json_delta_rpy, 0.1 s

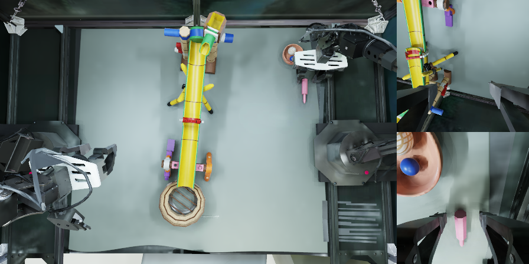R 235 -357 13, -24 1 -97, -6 -100 0, 43. L 12 207 287, 35 -29 -89, 3 95 -30, 61. Camera 3 -2 854, 7 0 -100, 0 -100 0

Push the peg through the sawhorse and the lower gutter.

{}
